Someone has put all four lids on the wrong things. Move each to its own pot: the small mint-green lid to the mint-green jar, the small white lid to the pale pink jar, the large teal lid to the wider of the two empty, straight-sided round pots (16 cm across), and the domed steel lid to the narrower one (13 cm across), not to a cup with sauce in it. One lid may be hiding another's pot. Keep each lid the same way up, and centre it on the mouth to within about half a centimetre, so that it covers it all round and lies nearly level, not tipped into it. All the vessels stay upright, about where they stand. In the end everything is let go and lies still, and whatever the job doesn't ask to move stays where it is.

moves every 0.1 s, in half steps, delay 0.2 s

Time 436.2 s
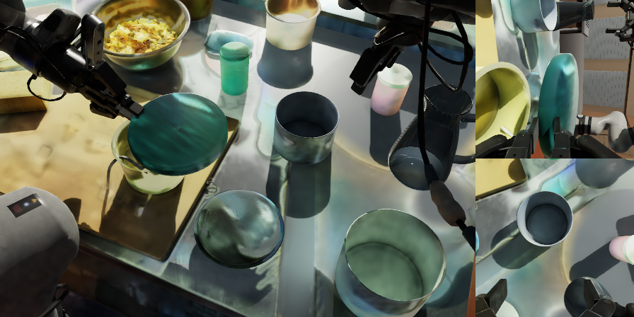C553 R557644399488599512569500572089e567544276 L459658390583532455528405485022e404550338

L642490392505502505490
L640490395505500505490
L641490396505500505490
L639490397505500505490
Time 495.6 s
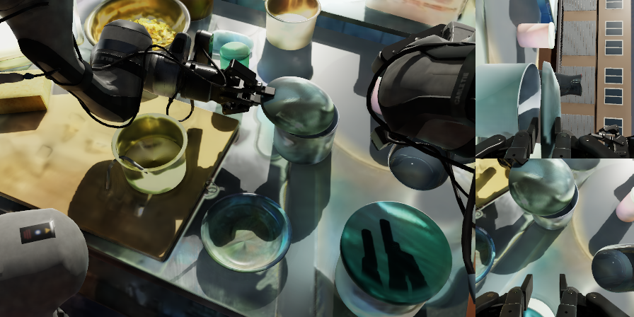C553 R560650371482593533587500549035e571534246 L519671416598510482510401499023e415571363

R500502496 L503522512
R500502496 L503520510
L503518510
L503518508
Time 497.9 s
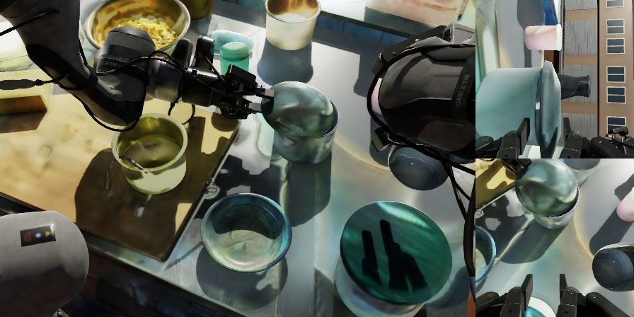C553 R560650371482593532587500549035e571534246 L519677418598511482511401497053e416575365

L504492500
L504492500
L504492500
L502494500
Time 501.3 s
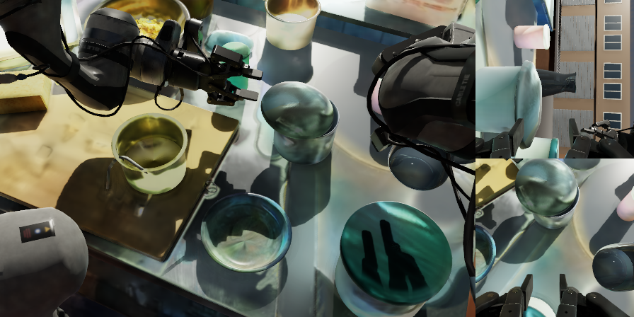C553 R560650371482593532587500549035e571534246 L513667419597510478510401498057e414570362

L498500504
L498500504
hold
hold
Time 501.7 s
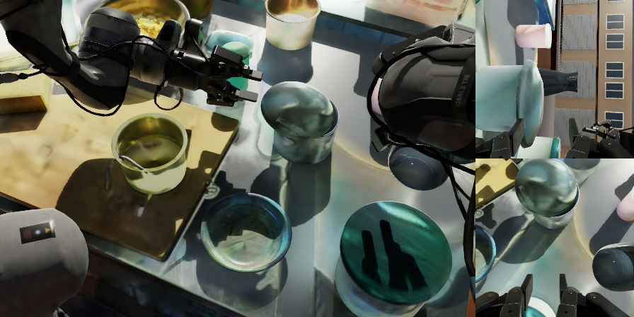C553 R560650371482593532587500549035e571534246 L512667420597511478511401497057e414570362

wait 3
L508504499
L516508498
L520512498
L522514499
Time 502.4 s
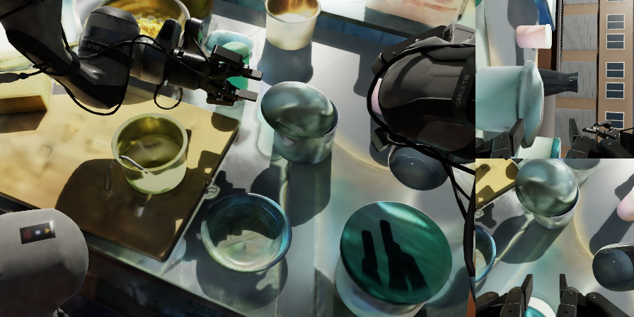C553 R560650371482593532587500549035e571534246 L513667420597511478511401497057e415569362

L520516502
L519518506
L519520508
L519520510
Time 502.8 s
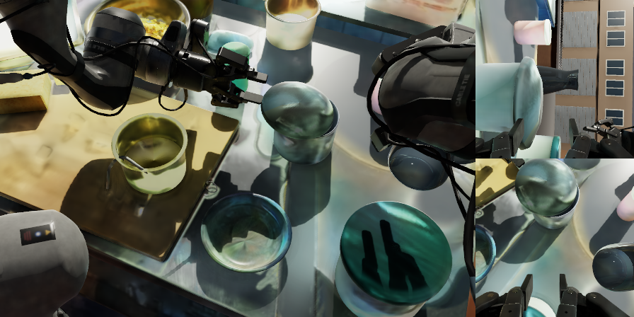C553 R560650371482593532587500549035e571534246 L515668418596511476511401497057e416570362

L519522510
L522522512502494500500
L522520512502494500500
L522520512502494500500
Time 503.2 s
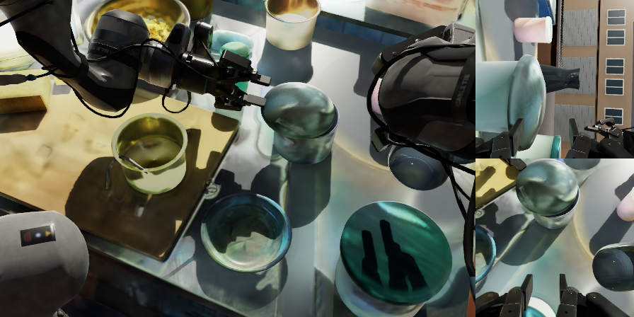C553 R560650371482593532587500549035e571534246 L517669417596511475511401498057e416570363

L520518514502492500500
L516516514502492500500
L512514517502492498500
L510510517502492498500
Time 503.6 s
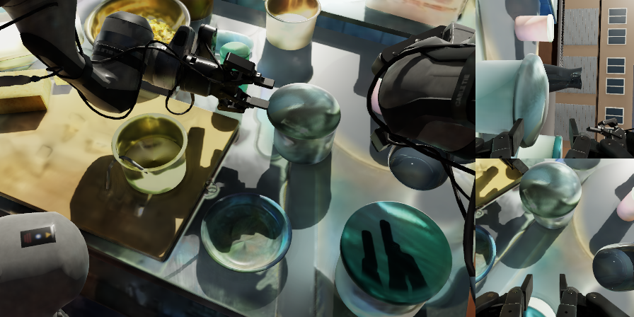C553 R560650371482593532587500549035e571534246 L518670416596512475512401498057e417571363

L510510517502492498500
L510510517502492498500
L510508513504492498500
L509504509504494498500
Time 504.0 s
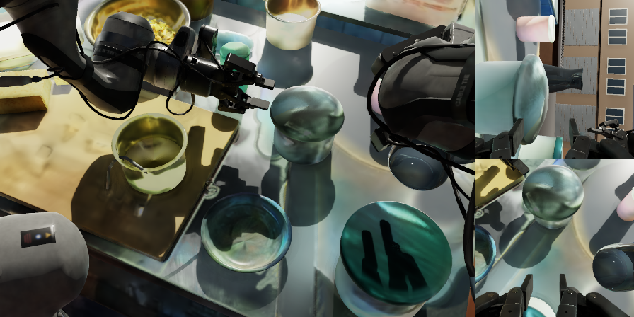C553 R560650371482593532587500549035e571534246 L519671417596512476512401498057e417572364

L507500505
hold
hold
L496498500
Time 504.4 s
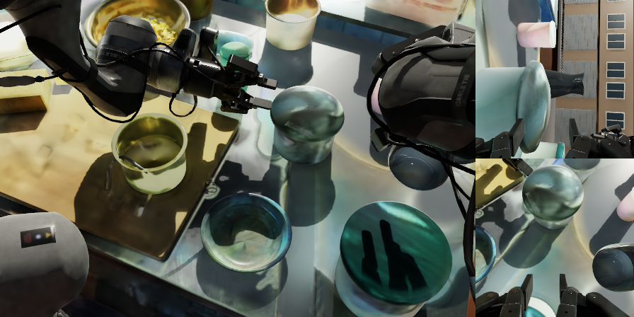C553 R560650371482593532587500549035e571534246 L520672418597511478511401497057e417573364

L496498498
L496498498
L496498498
L498498498
L498498496
L500498496
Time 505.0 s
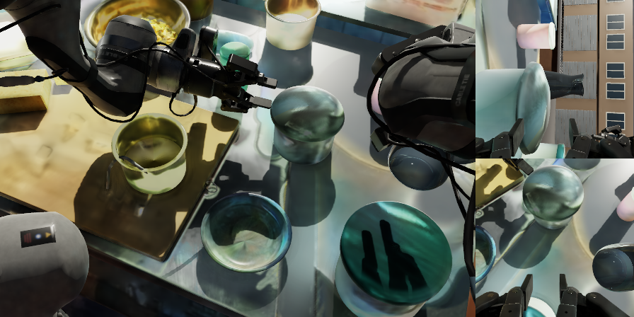C553 R560650371482593532587500549035e571534246 L520672419597511479511401497057e417573364

L500500496
R487510492495494495500 L482494498498502500533
R474518481491490489500 L464488502498502500533
R445538464481478480500 L452470506500502504529
R424552451474470471500 L446450504501502508520
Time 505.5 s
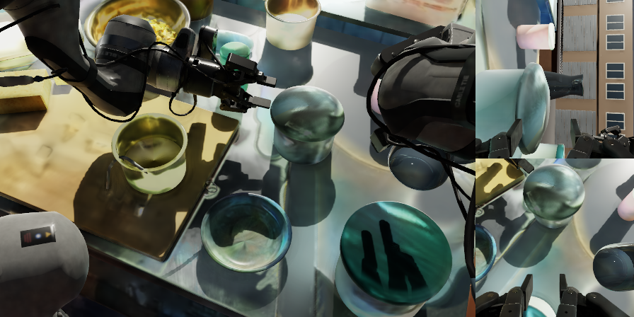C553 R559651369483594530586499551035e570534246 L519671420597511480511401497070e416572364

R402570439465462464500 L443418497502506514510
R389580433461456458500 L444394487501508522500
R383586433459454457500 L427384477501508528500
R383588435458452455500 L409384467502508534500
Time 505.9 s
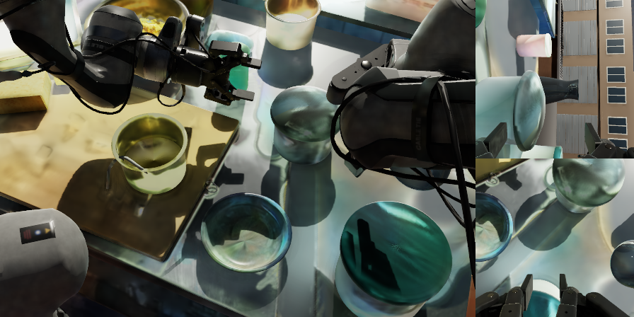C553 R546658359495599513575495566035e567534250 L512664424597514482513401495089e415566359

R397588444461456458500 L386402457502506534500
R407588451463460462500 L369420451500506534500
R435596461470468471500 L373442451500504530500
R456604471477476477500 L385454451497504529500
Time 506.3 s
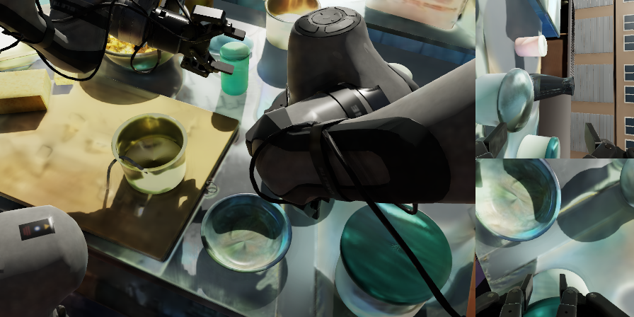C553 R532668348514599495558496581035e560537258 L502650424595525482524403492089e416554349

R486604482484484486500 L416468456497504523500
R503600488489492491500 L439476461496506517500
R511590493496496497500 L466484466495506511500
R512582499 L480490470495506509500
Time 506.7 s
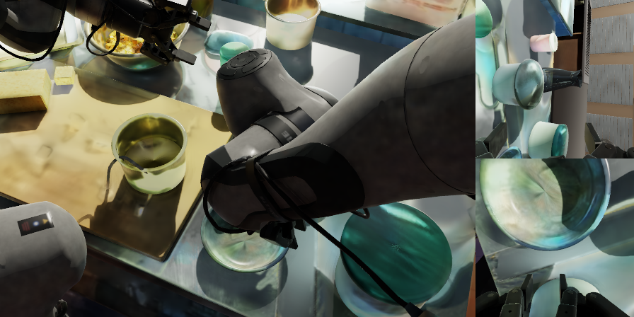C553 R525682342527595486547499588035e553542269 L486643422592536483535407490089e417546338

R506568503 L489494475493506507500
R504556503 L489494477493506505500
R495538507 L489494479495506505500
R489524509 L491494479495506505500
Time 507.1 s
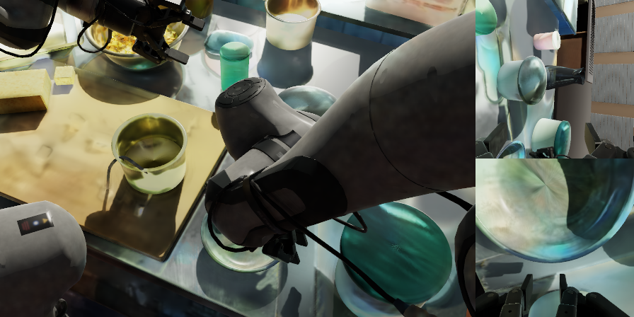C553 R527692341529594484546500589035e550546275 L484642420591539483537408489089e418544336

R483516512 L492494483497504504500
R478512517 L495494489
R474512515 L497496494
R471512514
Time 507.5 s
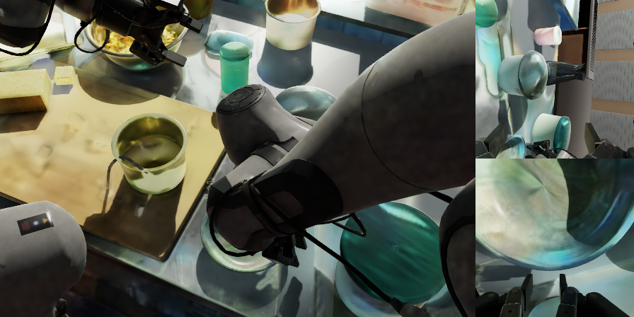C553 R527695342529594485547500589035e549548277 L483642418590540480538408490089e418544335

R469514512
R471514510 L504504500
R477514507 L502504502
R482512502
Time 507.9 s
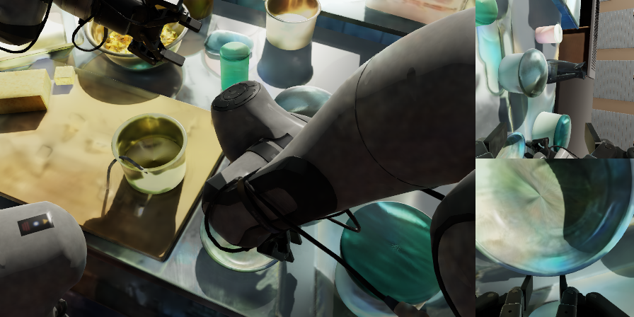C553 R525695343529595486546499589035e549548278 L483641417589540480539408490089e419543334

R486512500 L500502504
R488510499 L500502504
R488510497 L500502504
R488510497 L500502504
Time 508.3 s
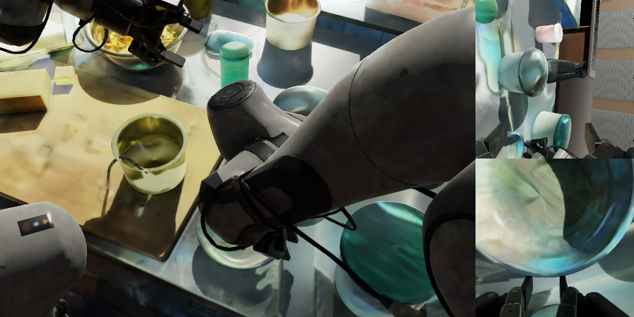C553 R524695344529595486546499589035e548549279 L483642417589540480539408491089e419543334

R490508497 L500502504
R492508499 L500502504
R496504500 L500502504
L500502504
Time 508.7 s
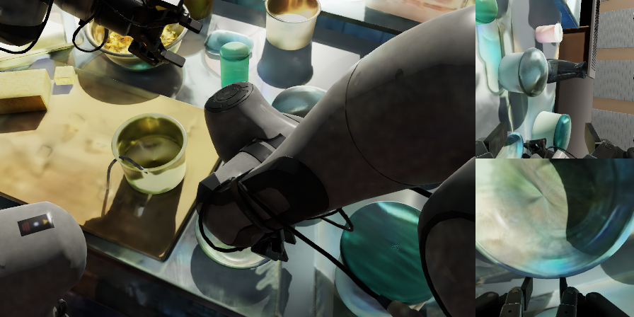C553 R523696344529595486546499589035e548550279 L483642417589540480539408491089e419543334

L500502504
L500502504
L500502504
R509494495500500502540 L500502504
R521490489500502502540 L500500504
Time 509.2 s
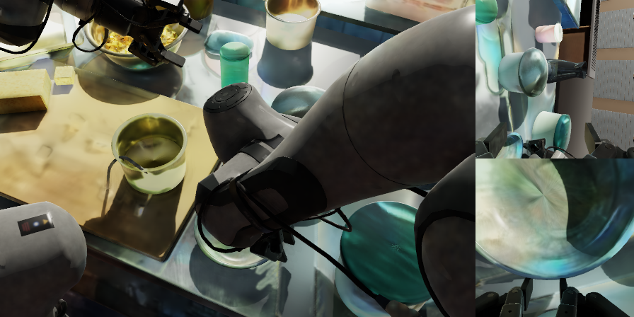C553 R522696344528595486546500589035e547550280 L483642417589540480539408491089e419543334

R521472487500502504540 L500500504
R519452488503504506540 L500500504
R509414489505506511533 L500500504
R503382488508508515524
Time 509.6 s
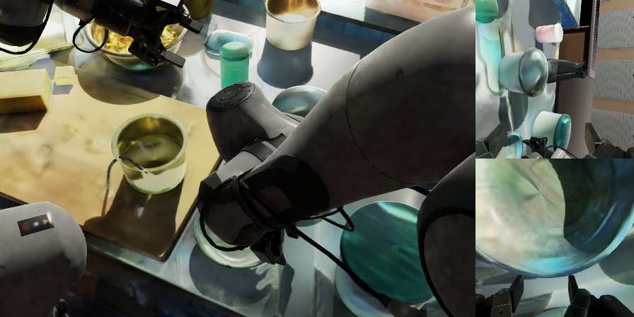C553 R523696345528595486547499588061e548549279 L483642417589540480539408491089e419543334

R507354489508512519515
R519336488508512519505
R552338494511516521500
R577346503513518521500
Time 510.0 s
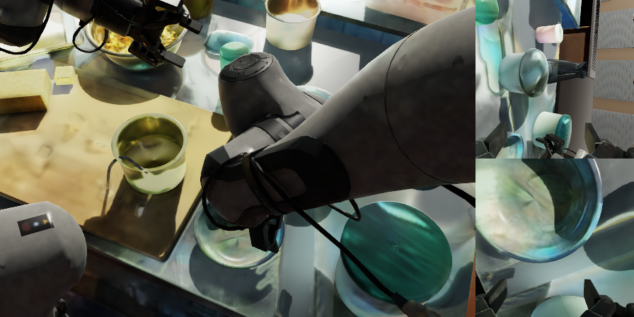C553 R522682348520597489553498585089e553544271 L483642417589540480539409490089e419543334

R608368511513522523500
R629388517513522523500
R633406518513522521500
R627418519513520521500
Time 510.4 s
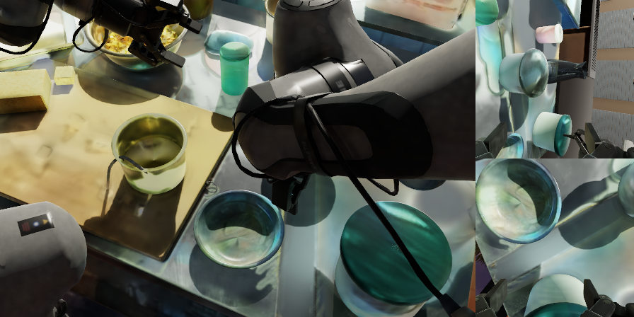C553 R530661353509600496563498578088e561537258 L483642417589540480539409490089e419543334

R605432516512516519500
R584442512512512517500
R557458503510508513500
R538468499507504509500
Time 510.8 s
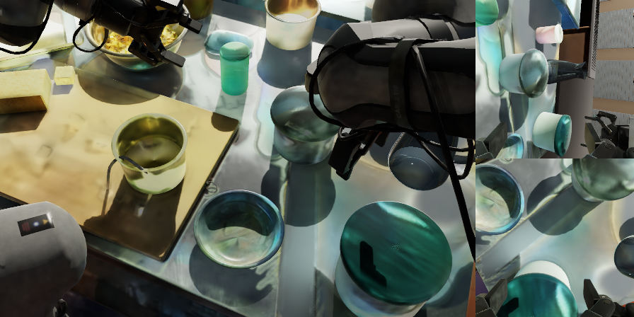C553 R549649360500600502573499568088e567534250 L483642418589540480539409490089e419544334

R519482494505500507500
R509490491503496506500
R505496487502496504500
R503496488502494504500
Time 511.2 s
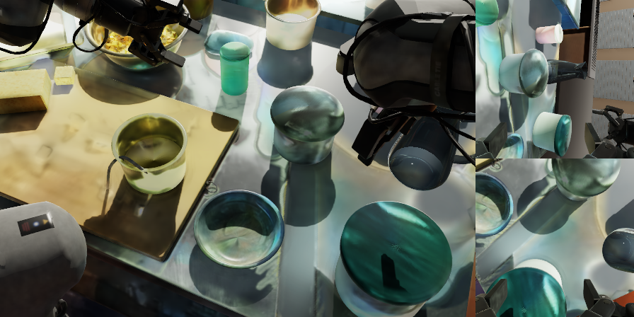C553 R556644362496600506576499565088e568534247 L483642418589540480539409490089e419544334

R503496488502494504500
R503496488502494504500
R505496487
R503496490
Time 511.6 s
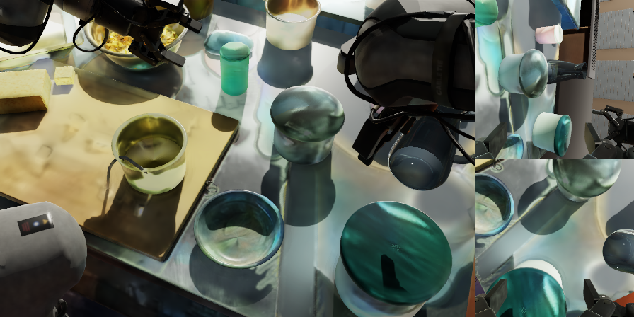C553 R555644362495600506576500566088e569534246 L483642418589540480539408490089e419544334

R501498494
hold
hold
hold
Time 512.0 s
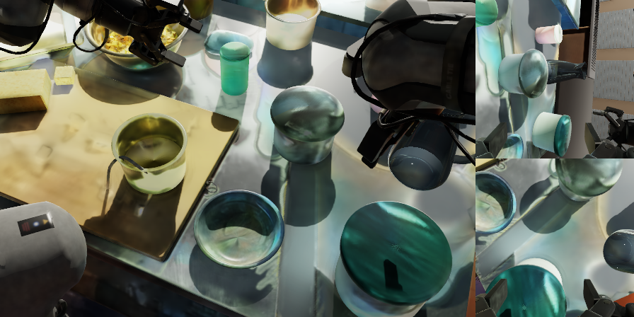C553 R556644360494600507575500567088e569533244 L483642418589540480539408490089e419544334

R498502502
R498502502
hold
hold
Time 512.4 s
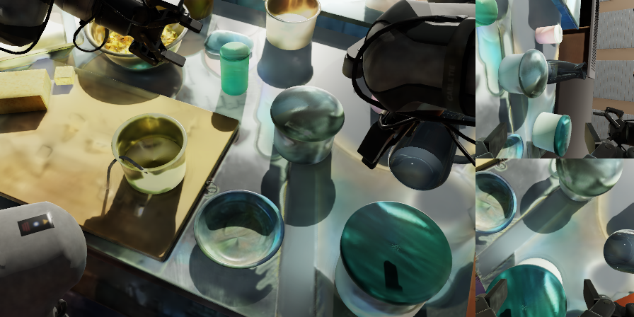C553 R556644360494600507575500567088e569533244 L483642418589540480539408490089e419544334

hold
hold
hold
hold
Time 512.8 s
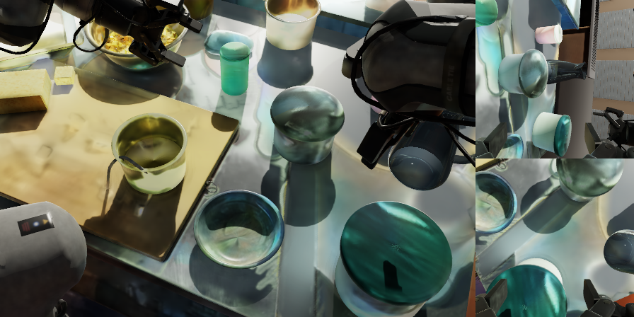C553 R556644360494600507574500567088e569533244 L483642418589540480539408490089e419544334

hold
hold
hold
hold
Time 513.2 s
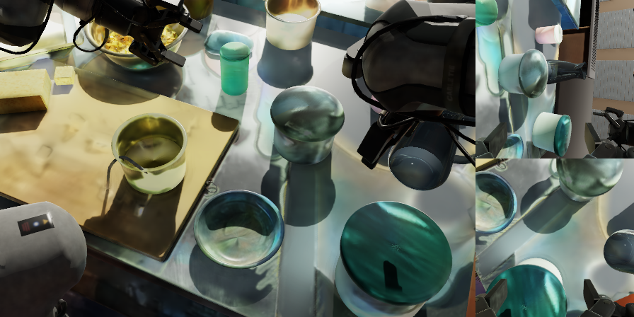C553 R556644360494600507574500567088e569533244 L483642418589540480539408490089e419544334

hold
hold
hold
hold
R498498502
done
